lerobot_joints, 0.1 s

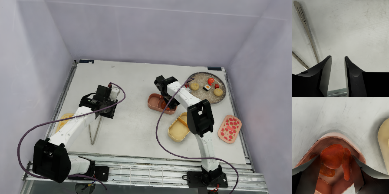R joints 29 133 114 -73 32 95, 418 -133 45, 24 -48 -84, -90 -44 -1, 53. L joints -16 76 58 -42 0 0, 291 224 121, 48 -13 -87, -26 -96 0, 25. Camera -123 32 950, 54 0 -84, 5 -100 3
{"right_j1.pos": 29.5, "right_j2.pos": 133.5, "right_j3.pos": 114.0, "right_j4.pos": -72.6, "right_j5.pos": 31.9, "right_j6.pos": 94.6, "right_grip.pos": 65, "left_j1.pos": -16.0, "left_j2.pos": 76.5, "left_j3.pos": 58.4, "left_j4.pos": -41.8, "left_j5.pos": -0.5, "left_j6.pos": -0.2, "left_grip.pos": 30}

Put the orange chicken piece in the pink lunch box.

{"right_j1.pos": 29.5, "right_j2.pos": 134.5, "right_j3.pos": 112.0, "right_j4.pos": -69.5, "right_j5.pos": 31.9, "right_j6.pos": 94.6, "right_grip.pos": 26, "left_j1.pos": -16.0, "left_j2.pos": 76.5, "left_j3.pos": 58.4, "left_j4.pos": -41.8, "left_j5.pos": -0.5, "left_j6.pos": -0.2, "left_grip.pos": 31}
